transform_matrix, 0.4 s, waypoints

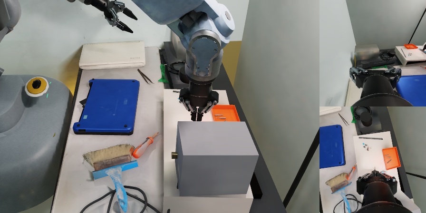R 571 -251 102, 3 16 -99, 97 -24 -1, 3. L 422 204 167, 80 -13 -58, -16 -99 0, 103. Camera 434 -839 656, 5 77 -64, 100 -7 0
right matrix: 0.234 0.972 0.031 0.571 0.959 -0.236 0.159 -0.251 0.162 -0.008 -0.987 0.102; gripper: 0.003
left matrix: 0.574 -0.162 0.803 0.422 -0.096 -0.987 -0.131 0.204 0.814 -0.002 -0.581 0.167; gripper: 0.103

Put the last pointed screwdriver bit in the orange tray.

right matrix: 0.501 0.859 0.105 0.612 0.843 -0.511 0.164 -0.244 0.195 0.006 -0.981 0.105; gripper: 0.000
